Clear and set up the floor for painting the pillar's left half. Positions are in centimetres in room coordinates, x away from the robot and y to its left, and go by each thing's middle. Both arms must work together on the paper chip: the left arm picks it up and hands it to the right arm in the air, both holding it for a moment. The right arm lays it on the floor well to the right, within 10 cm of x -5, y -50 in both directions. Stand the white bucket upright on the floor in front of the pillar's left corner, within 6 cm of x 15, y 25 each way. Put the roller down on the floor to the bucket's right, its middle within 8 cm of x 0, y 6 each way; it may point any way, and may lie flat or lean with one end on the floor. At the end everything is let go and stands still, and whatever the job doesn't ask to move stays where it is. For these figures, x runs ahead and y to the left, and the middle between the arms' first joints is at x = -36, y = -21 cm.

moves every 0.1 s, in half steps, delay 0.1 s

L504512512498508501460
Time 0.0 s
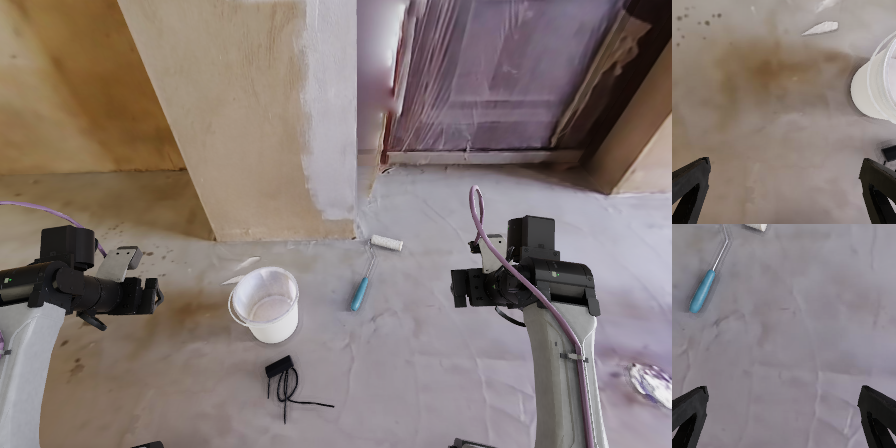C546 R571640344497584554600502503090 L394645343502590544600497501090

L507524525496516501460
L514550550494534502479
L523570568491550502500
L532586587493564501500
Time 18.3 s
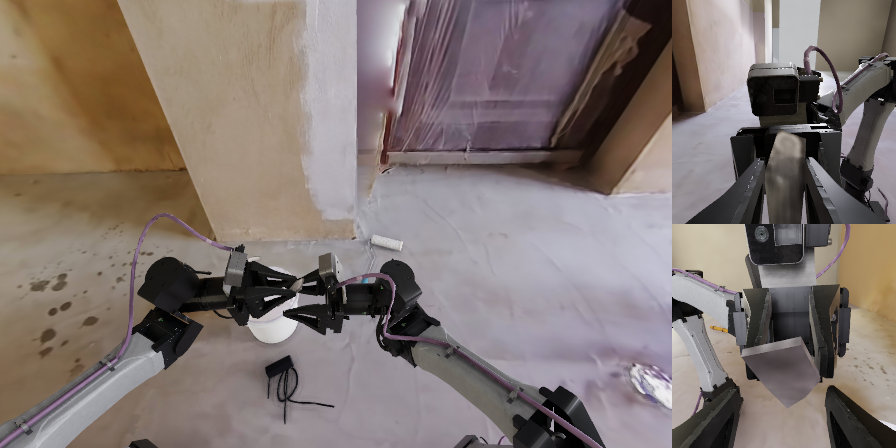C546 R475621327401487495494506600050 L482613328599490499499499400023

R497500505503504500495
R498498501504502502495
R499498498503502500492
R499498498503502500492
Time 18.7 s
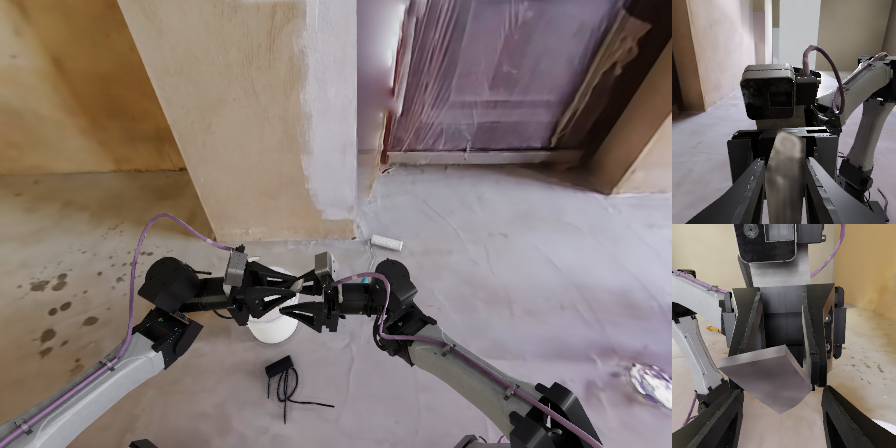C546 R475621328401488497496506600044 L482613328599490499499499400023

R499498498503500500492
R500498497503500500492
R502498499503500500492
R502498499501500502492
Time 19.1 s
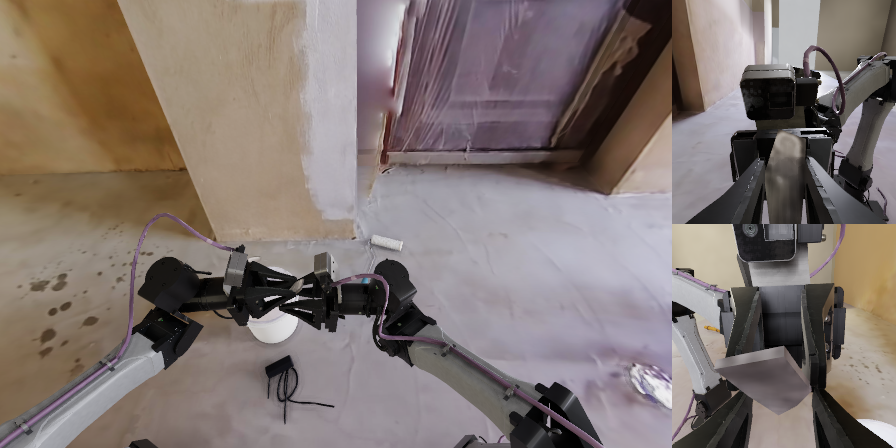C546 R475621328401488497497505600033 L482613328599490499499499400023

R502498499501500502492
R502498499500500500492
R502498499500500500492
R502498499500500500492
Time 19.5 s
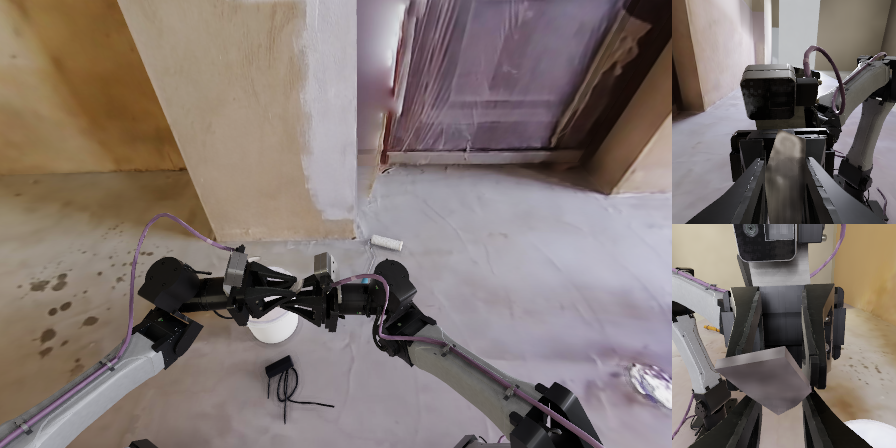C546 R475621328401488497497505600021 L482613328599490499499499400023

R502498499500500500492
R500498500500500500492
R500498500500500500495
R500498500500500500495
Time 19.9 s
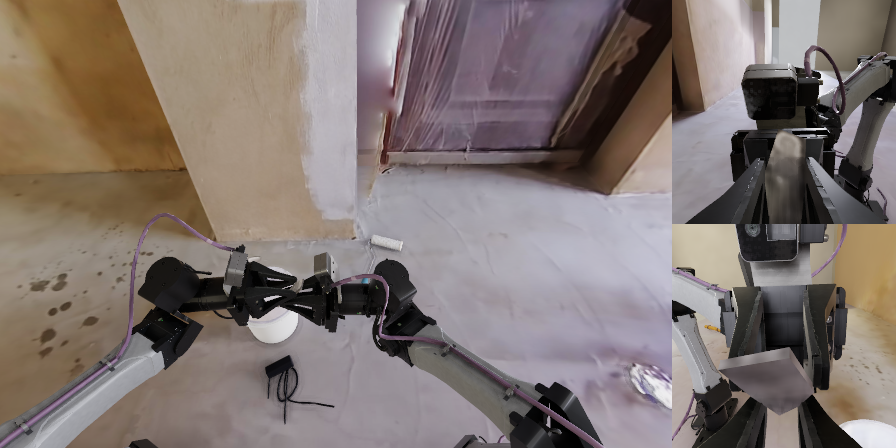C546 R475621328401488497496505600017 L482613328599490499499498400023

R500498500500500500506
hold
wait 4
L500500500500500500532
L498500501500500500532
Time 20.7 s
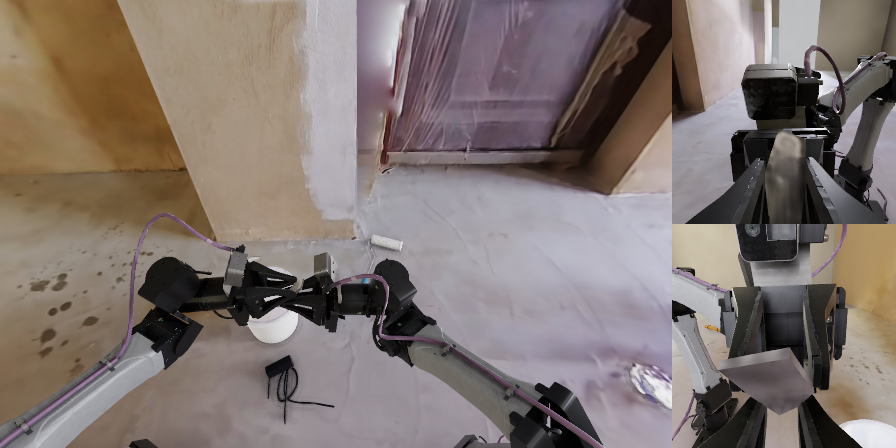C546 R475621328401488497496505600017 L482613328599490499499498400035

L498500501500500500519
hold
R513502500495506497500 L484502502497492502500
R526504500489510493500 L467504503491486505500
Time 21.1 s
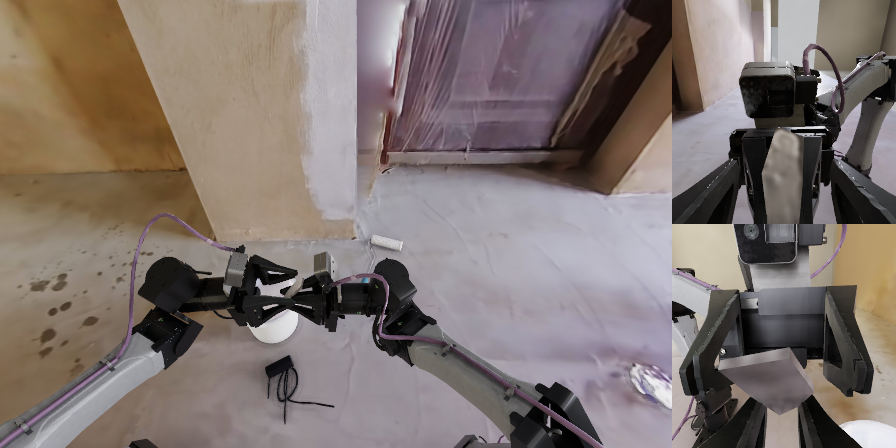C546 R475621328401488497497506600017 L482613328600490498498498400054

R550510502480522485500 L443518512480472510500
R568522505473530478500 L425538524471460515500
R581552515462540468500 L423576548459448522500
R583582521452544459500 L426606568451444528500
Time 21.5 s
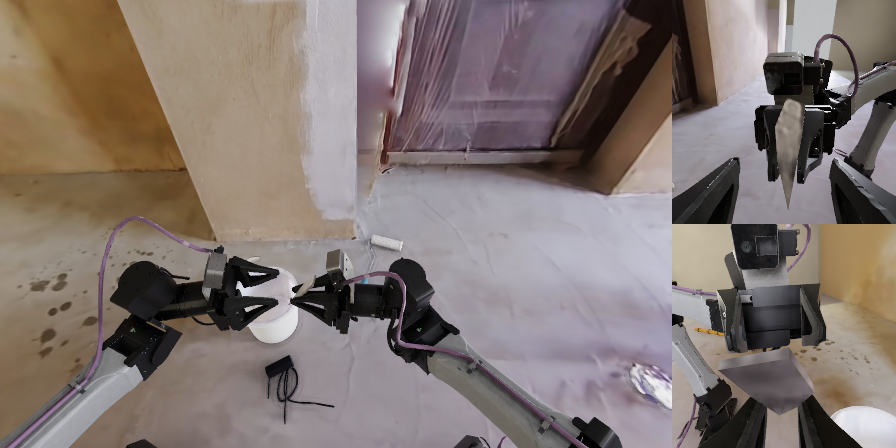C546 R484616327401493510510511599017 L472611328599493513513493401054

R581616528443546450500 L427628582446440532500
R579632529441546447500 L426638586444440536500
R579630529441546444500 L423638581447440539500
R581622523446544444500 L420632573449442542500
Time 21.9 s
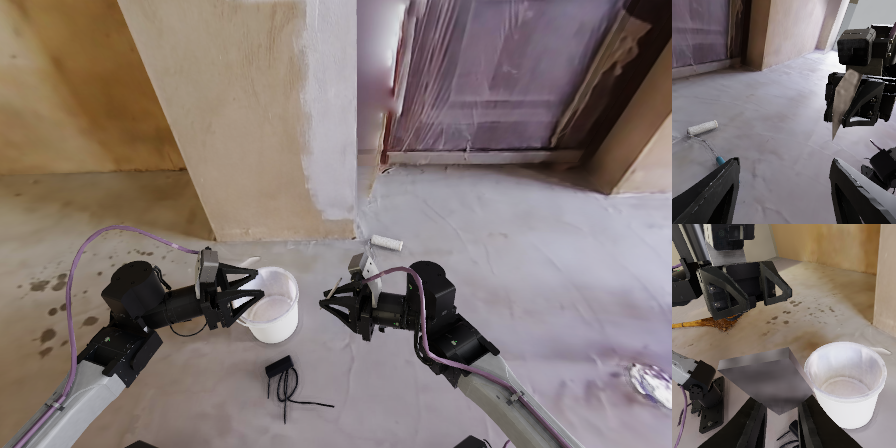C546 R496630332408520533537529588017 L462626340591514539541474413054

R585616517448540444500 L417624573452444545500
R588616515448538444500 L414618572454446549500
R590618514447536442500 L412618569456450550500
R588620512445534439500 L411620565454452551500
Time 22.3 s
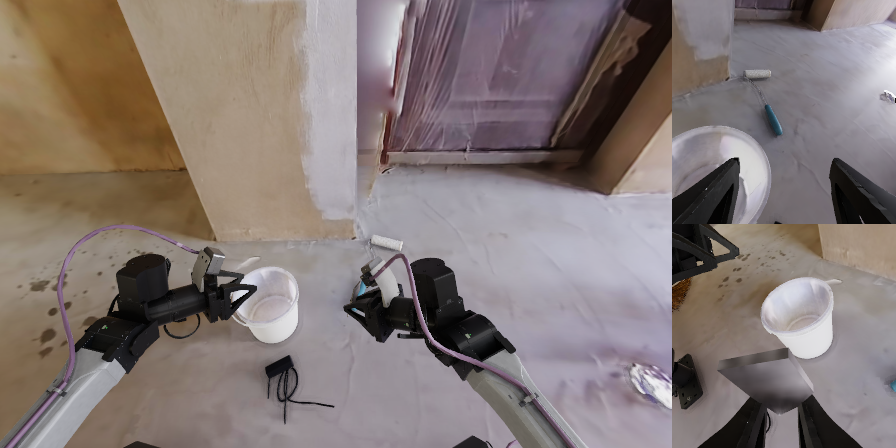C546 R508644336425551543563534570017 L451642351573541555568468434054

R589618509445530439500 L409616562454456554500
R591614505445526439500 L408612557454458554500
R594612503443522440500 L411602549457464552500
R594608500441518442500 L418594539460470546500
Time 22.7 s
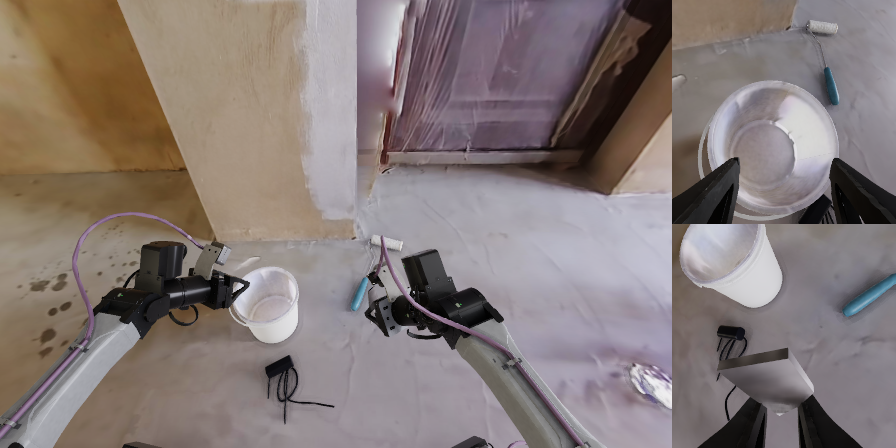C546 R520659340451580535582528550017 L440657362549568555586474456054

R594604497440514443500 L431574526467478539500
R592600494440512443500 L444558516473482531500
R592598491437506445500 L458538505482488522500
R593594488435504447500 L472526499488494514500
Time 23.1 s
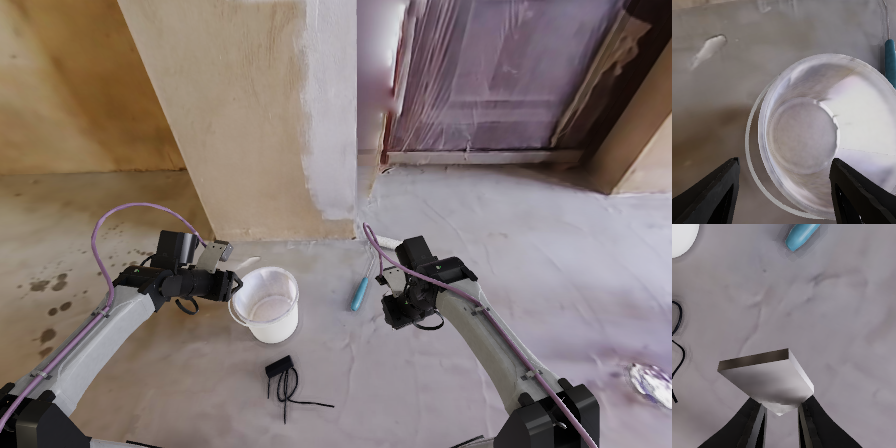C546 R533674344478596514592516537017 L433666366533581549593482467054

R598594489432500449500 L479520496493496511500
R600594485429498452500 L483516498493498508500
R598596482435496459500 L484516500495498507500
R595598479441494467500 L487516500495498507500
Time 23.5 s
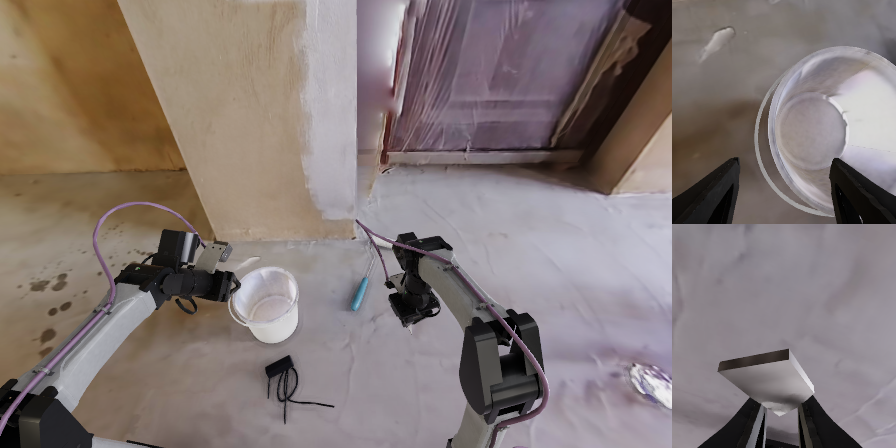C546 R547691348501599485595503532017 L432666366531582548593484467054

R576590474456494479500 L490512500495498504500
R555584477470494488500 L494510499
R530572477481494495500 L497504500
R516570475485496497500
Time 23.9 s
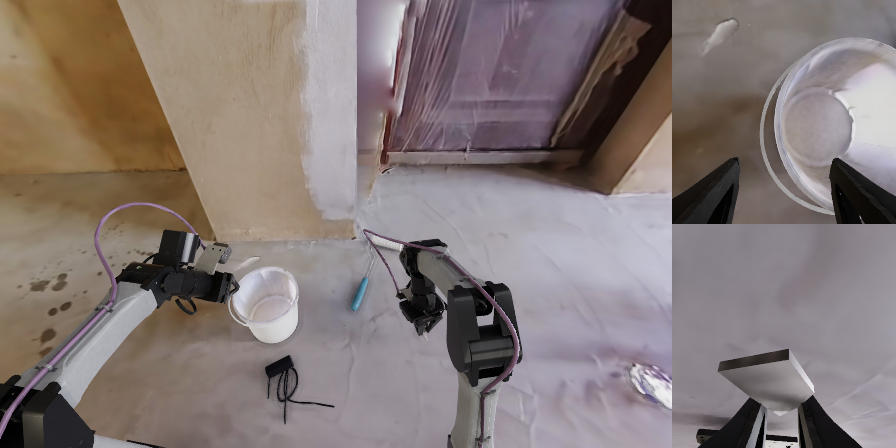C546 R556703348511596473594499533017 L431668366529584546594485468054

R509554475484498500500
R507538477484500500500
R506524475486500501500
R505520471484500500500
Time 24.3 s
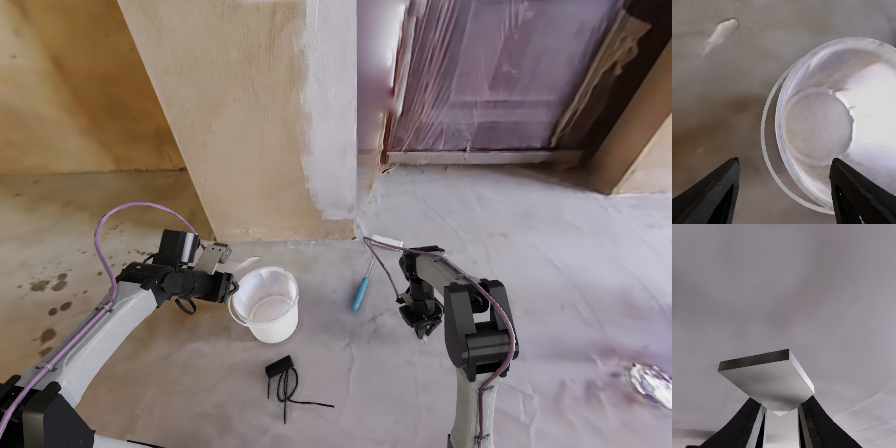C546 R556707348511596473594499534017 L431668366529584546594485468054

R507518469484500500500
R505518468484500500500
R505516471484500500500
R503510478487502500500
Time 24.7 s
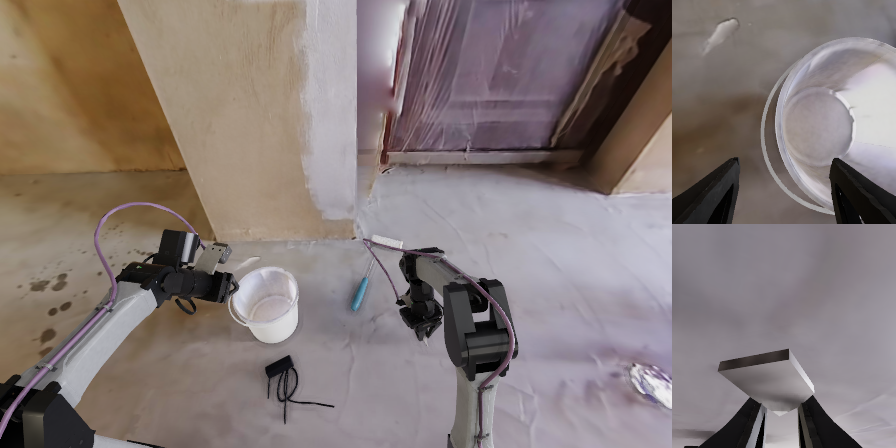C546 R557709347512595471594499535017 L431668366529584546594485468054

R502502486493502501500
R501496489
R500496490
R498496494
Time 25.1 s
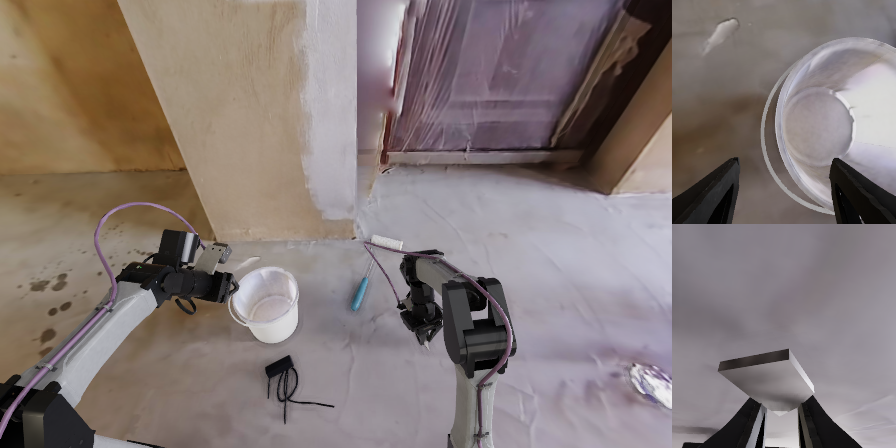C546 R557710345512594467594500534017 L431668366529584546594485468054

R499496498
R498496501
R498496501
R500496503
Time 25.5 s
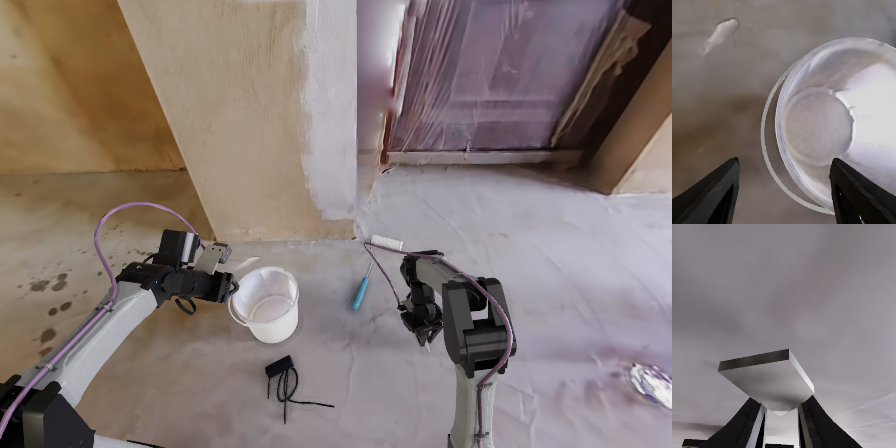C546 R557710344512593466594500534017 L431668366529584546594485468054

R500496503
R500496503
R500496503
R500496503
R500496503
R498496501
R500506503500500500490 L503516513
R500518503 L507534528500498500500
R498528501 L512554544
R500538503 L518568552
R500544503 L521574552
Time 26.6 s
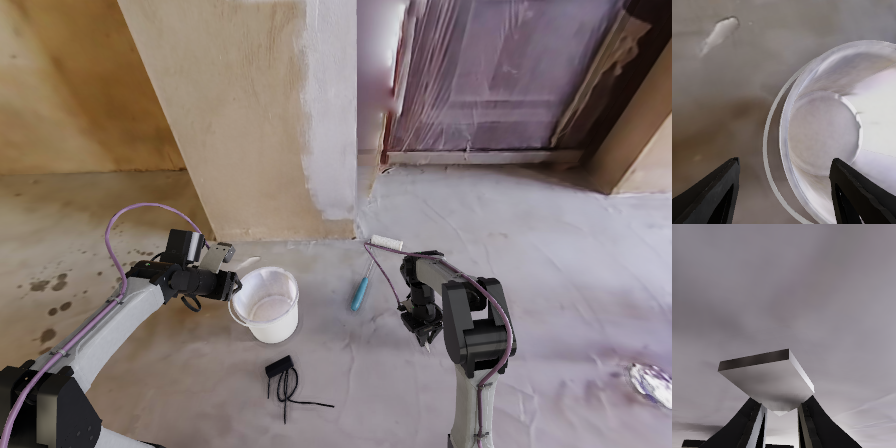C546 R558711344512593466594500534017 L431675371528584545594485469054

R499548506 L524578547
R499544506 L527568540
R498538504 L524556534
R498528504500500500536 L517534522
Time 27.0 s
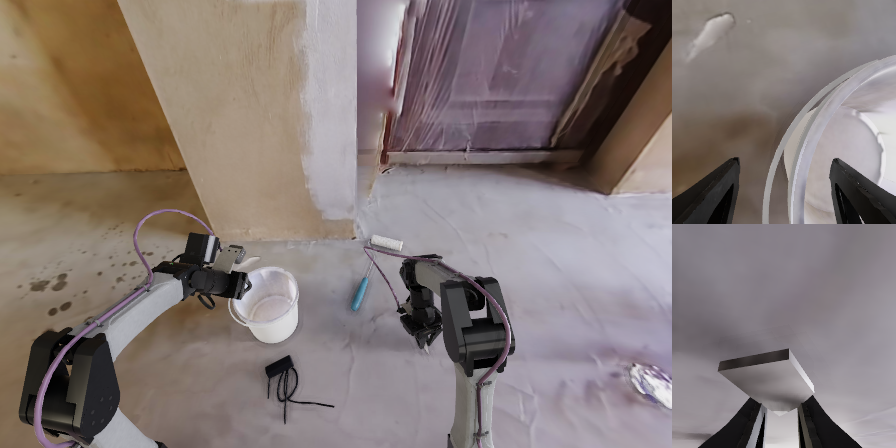C546 R557714344512594467594500534017 L434686378528585545594485470054

R500524503500500500536 L510520510
R500524503500500500524 L507512499
R500522503 L506512495
R500502503505502496500 L507514492498498501460
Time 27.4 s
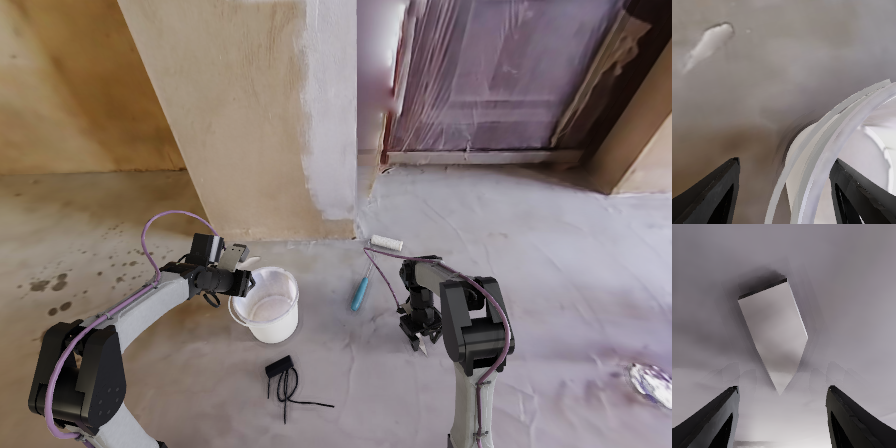C546 R557715344512594468594500534051 L435686381528583548594485470054

R500478500511504491500 L505514491498500501460
R500434503526510482500 L505512491497500500464
R502392509543514477500 L495508497498498501485
R487370528559518474508 L493502501500498500492
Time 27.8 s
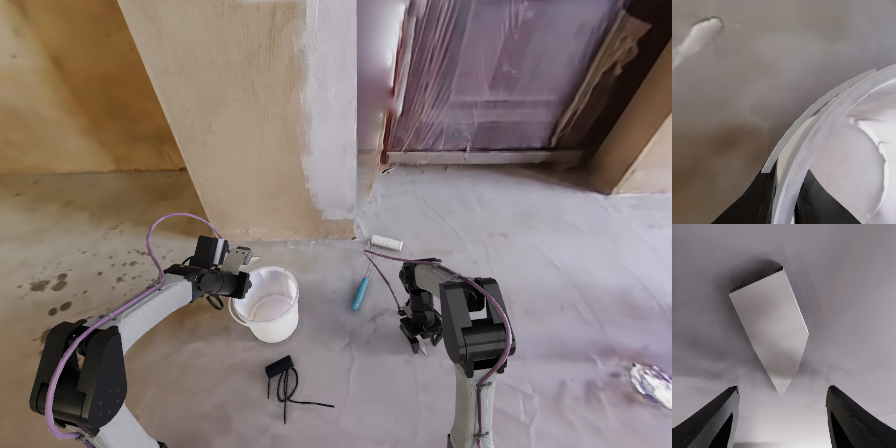C546 R557711344515595473595494530051 L437688379529584546594485469009

R477372536565524472508 L494502499501498502492
R453414547563530476505 L494502499501498502492
R435448563564534481500 L494502499
R417472588570536488500 L494490499
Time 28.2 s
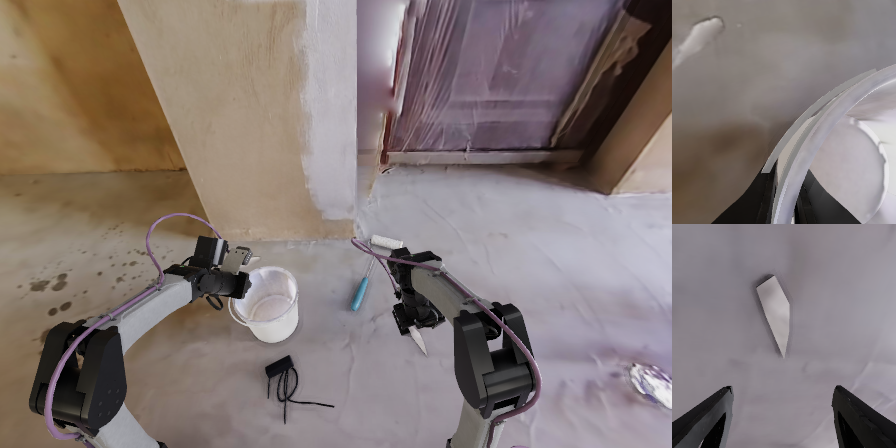C546 R550696349524597499596477518059 L437688379529584546594485469009

R406478610578540495500 L496476498
R398482623581542503500 L495456497
R395486628583542509500 L496436495
R396488627581542515500 L496426495
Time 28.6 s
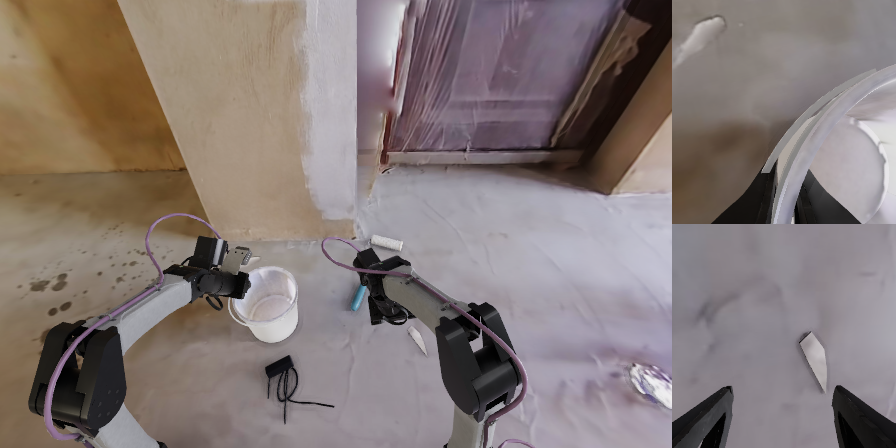C546 R535696361527593525596473496059 L436688379527585546594486471009

R397482624580542521500 L500416497
R406474620575538525500 L507420502506504495492
R414470608569534527500 L513424507511504491492
R434468590559528523500 L517426512514506489492
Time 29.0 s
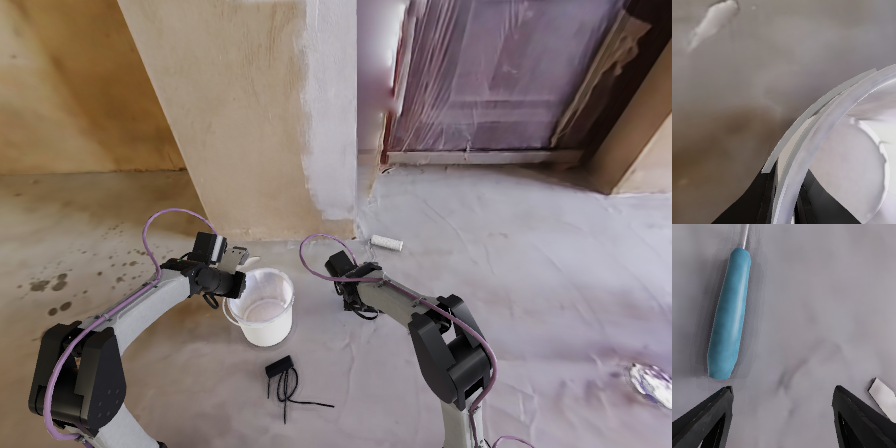C546 R521698373525585546596485475059 L433686376522589541596489473009

R447466575549522520500 L520426515516506488492
R463466557538516513500 L520426515516506488492
R476466544530512509500 L520426515516506488492
R483468534522508506500 L521430517517506486492
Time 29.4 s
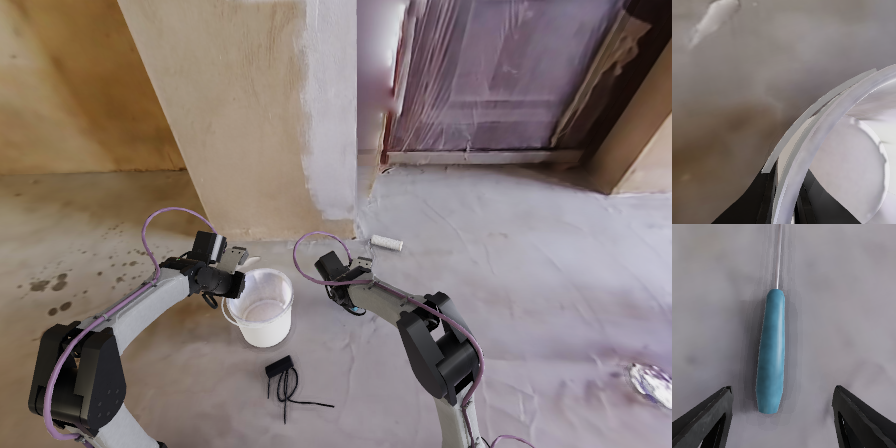C546 R516698378524580555594495467059 L433685376522589541596489473009

R485470530519506505500 L520442515516504488492
R485472527518504504500 L517462509510504490492
R487472525517504502500 L512488506505502493492
R489476521514502502500 L508504504
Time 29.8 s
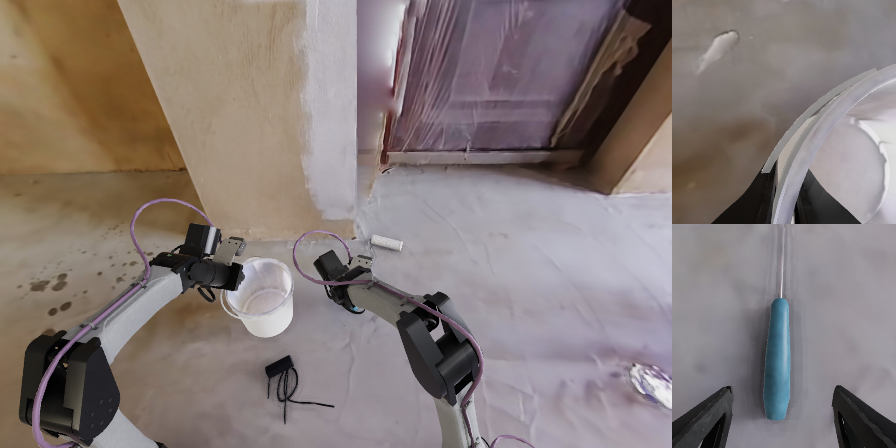C546 R516696380523578558594498465059 L435676378527584547594486470009

R491484515508502501500 L504508502
R498494507 L502508503
L502508503
L501508502
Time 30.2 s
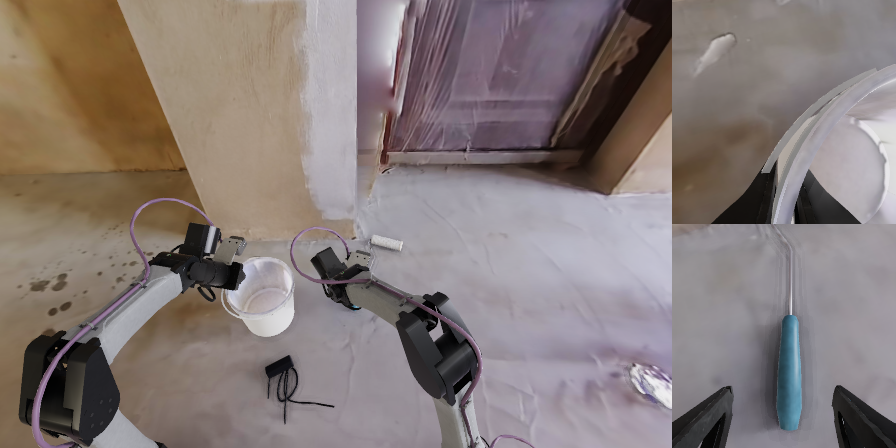C546 R514694382524576561593500464059 L435676378527584547594486470009

L500510500
L499510498
L499510498
L499508498
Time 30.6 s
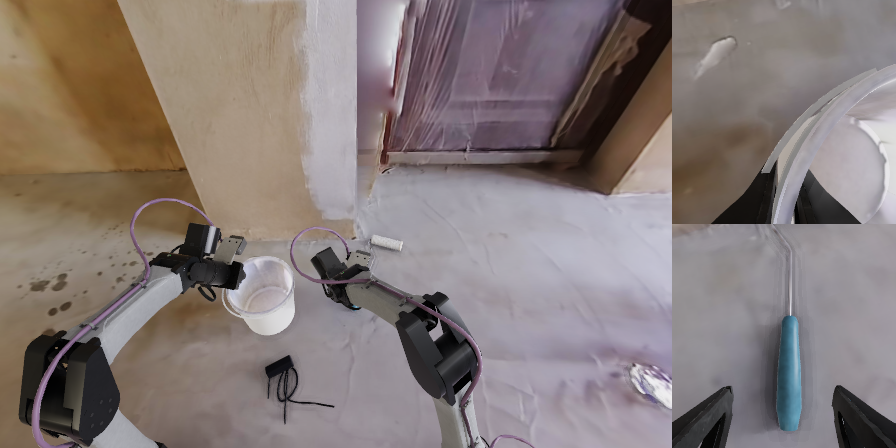C546 R515694382524576561593500464059 L435676379528583548594486470009

L499508498
L499508498
L499506498
L498504501
hold
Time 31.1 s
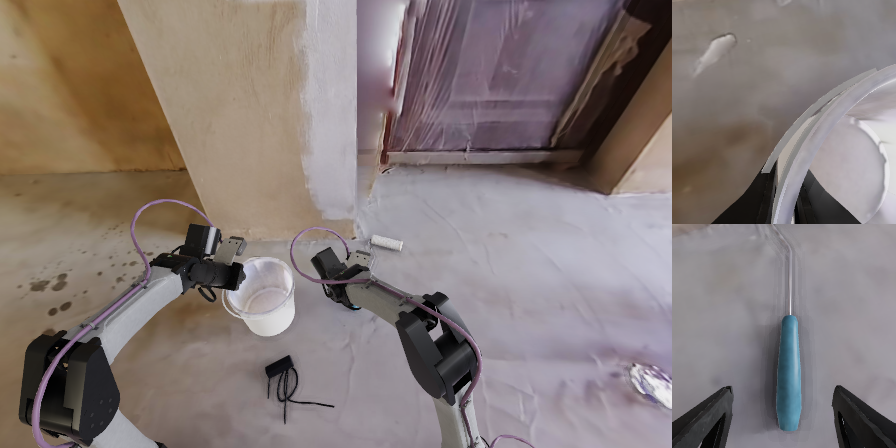C546 R515694382524576561593500464059 L435677378528584547594486470009

hold
R504520502500502500500 L479500506498498501492
R508540504 L460498511498494501492
R511556511501504502500 L423492522498488501492
R518566516 L393486528498484501492
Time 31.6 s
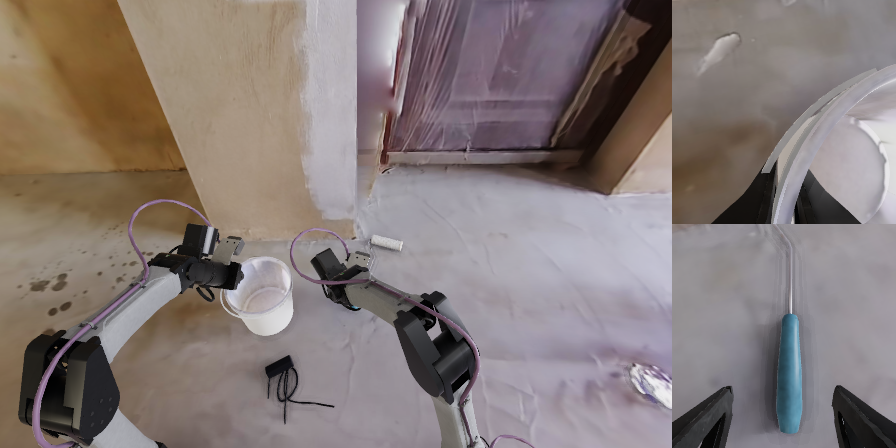C546 R514697382524576560593499464059 L431677380526584548595485474009

R520564525 L373480536500482503492
R523556536 L367474538501482502492
R523552543 L369474537501484502492
R521554542 L374480533500486500492
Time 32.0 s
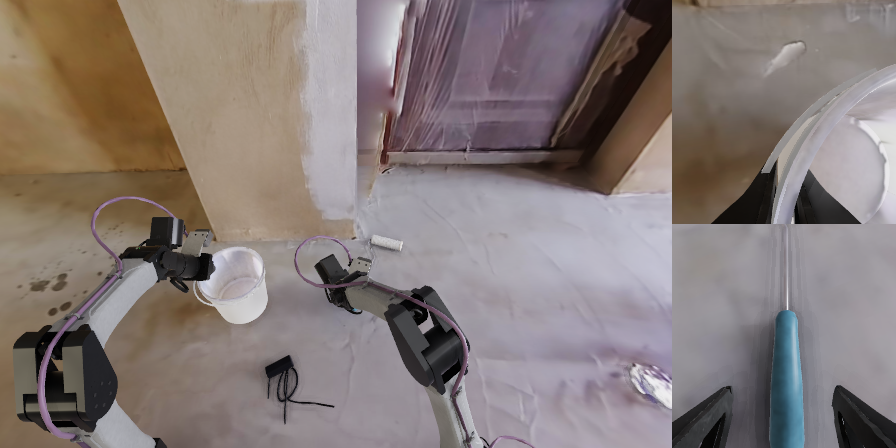C546 R517706385526576560592499462059 L410675385518584551598486488009

R517548540 L375484532499486498492
R511540540 L375488529498486497492
R505520532504498505500 L375492529498486497492
R497504525505498503500 L375494529498486497492
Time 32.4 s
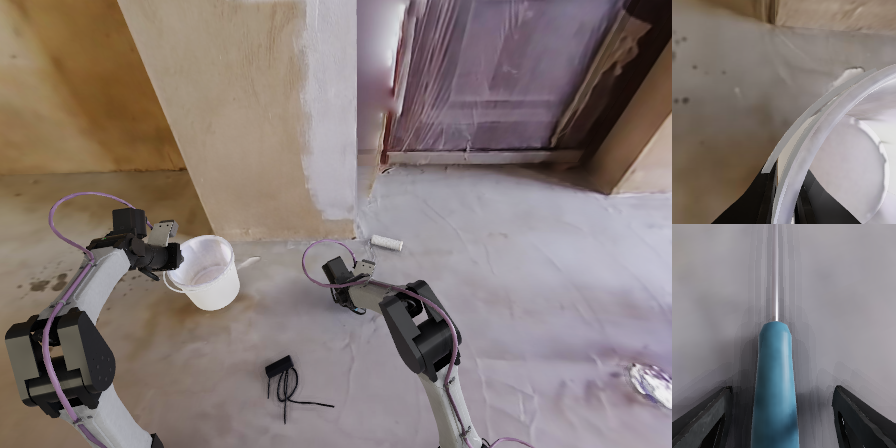C546 R520714391526576559592498461059 L383674393510583554599486503009

R500504513 L375498529496484498492
R501502507 L377500531496484498492
R502502506501498502460 L387508525498488497492
R502502506501498502460 L396514520498492497492
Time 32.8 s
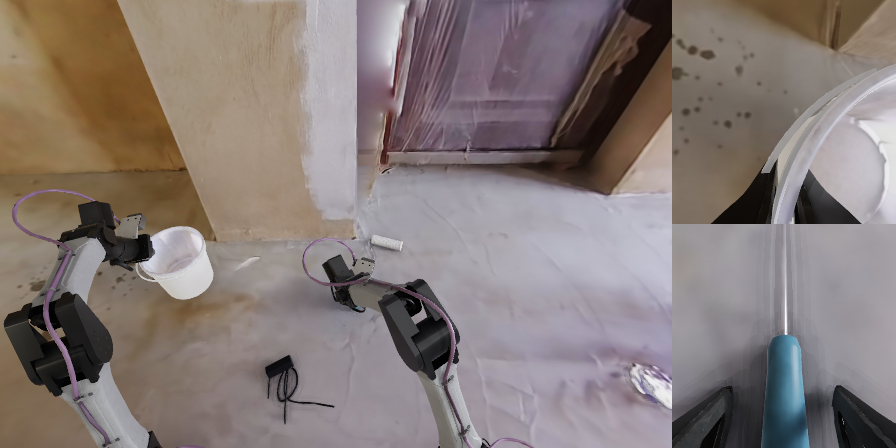C546 R520714392526576560592499462041 L360675400502583556598487515009

R502502506500498503460 L420524512
R502502503500498503477 L439530510495504497492
R501502502500500503477 L462532507496508495492
R500502500500500503477 L478530504496510495492
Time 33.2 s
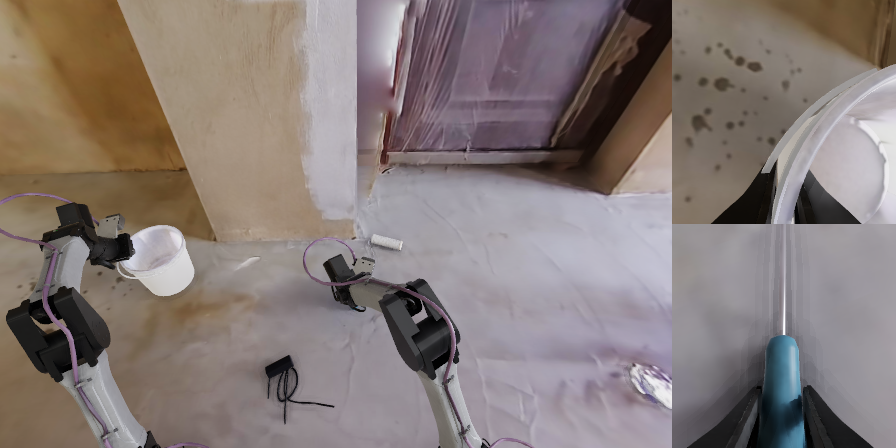C546 R520714392525576560593499462024 L345680403499584555597487520009

R500488497 L496516501498510494492
R500474497 L504500499499508496492
R501450494 L507490499502508496492
R501428492 L507486499502508496492
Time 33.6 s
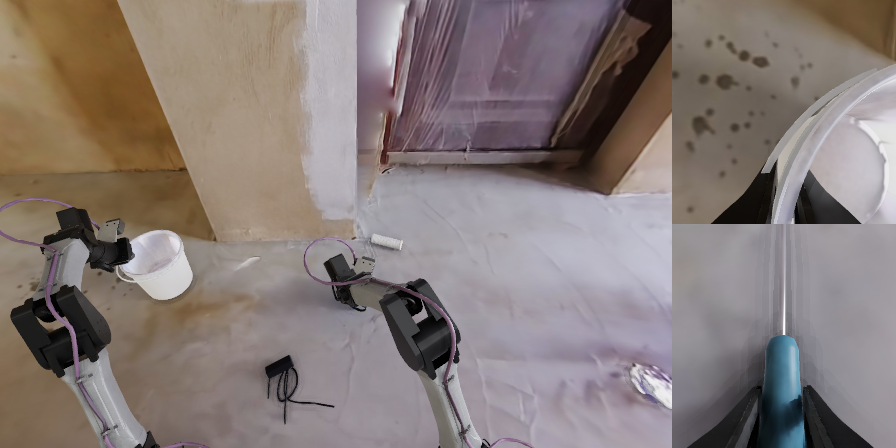C546 R520714392525576560593499462024 L344684403501585553597487519009

R501418492 L507484499503506498492
R501410492 L506486498502506499492
R500418500507502502490 L505492496
R501424507511502501490 L503492495
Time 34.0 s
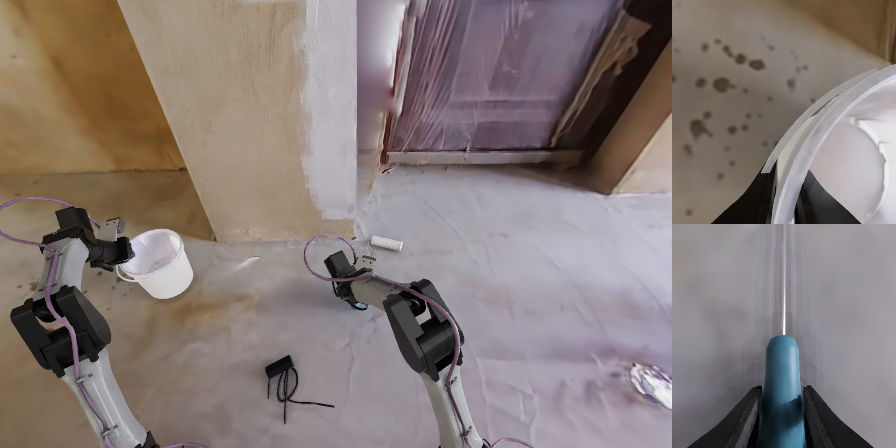C546 R520711390524579556593497464024 L345683403503584554598486517009

R499432511514504502490 L502494496
R499434511514504502490 L500496497
R498432514514504502490
R498432514514504502490
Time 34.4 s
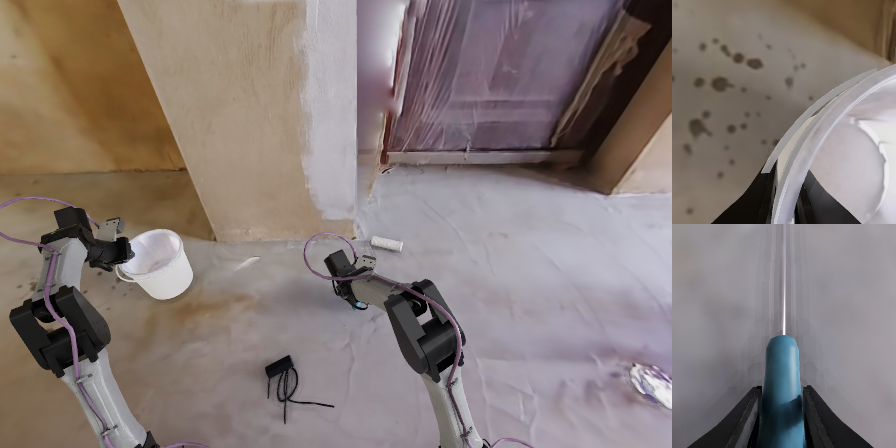C546 R521710389525580555593496464024 L345683403504584554598486516009

R497436515515504503490 L500496500
R500452513514504502490 L501496502
R503478508509504498490 L500496500
R504500502 L500496500
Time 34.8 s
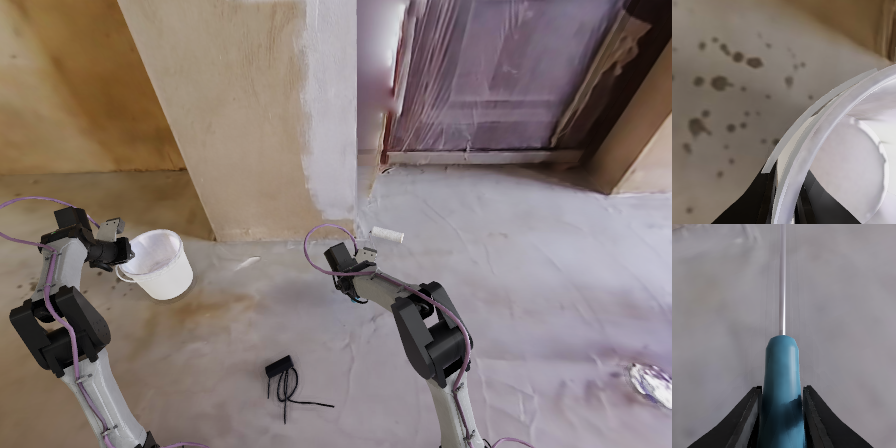C546 R520701392524576560593501462024 L345683403504584554598485516009

R503510500 L500496500
R503510500 L500496500
R500512500 L500496500
R499512498 L500496500
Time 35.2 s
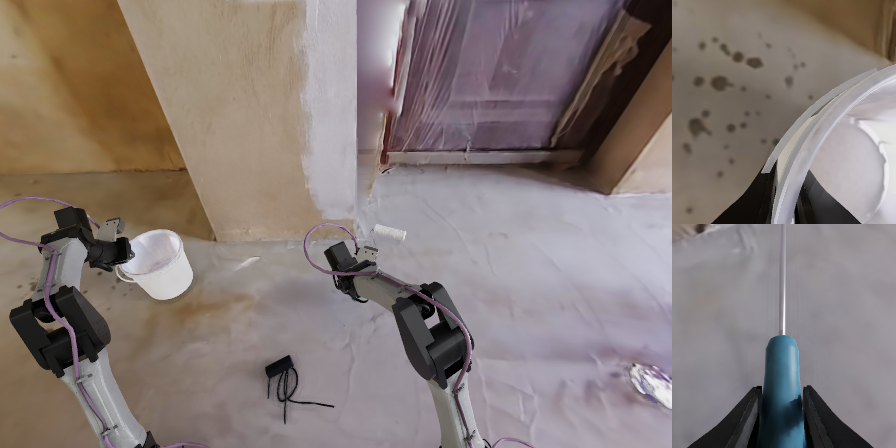C546 R521701392525575561592500461024 L345683403504584554598485516009

R499512498 L500496500
R499512498
R499512498 L500496500
R500512497 L500496500
R500512497
